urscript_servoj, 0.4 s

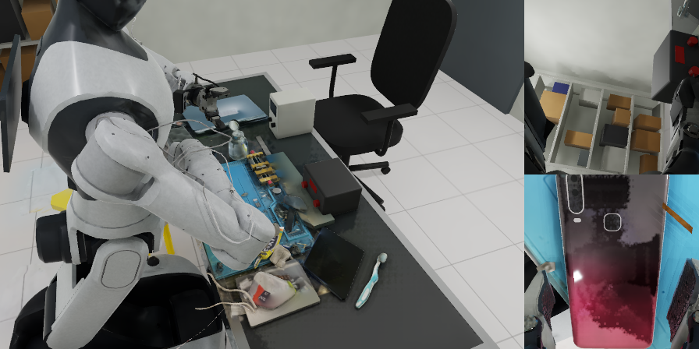R joints -32 -68 -11 -118 -44 40 67, 195 58 23, 17 33 -93, 88 -48 -1, 89. L joints 105 -15 -70 -109 107 31 50, 297 191 242, 34 -94 9, -17 -16 -97, 94. Camera 64 -855 909, 25 71 -66, 95 -33 0
servoj([-0.5655, -1.1833, -0.1923, -2.0568, -0.7666, 0.7020, 1.1643]) # right
rq_move(66) # right
servoj([1.8260, -0.2639, -1.2235, -1.9055, 1.8600, 0.5407, 0.8710]) # left
rq_move(55) # left

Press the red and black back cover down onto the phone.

servoj([-0.5641, -1.2084, -0.1830, -2.0368, -0.7616, 0.7036, 1.1673]) # right
rq_move(148) # right
rq_move(54) # left
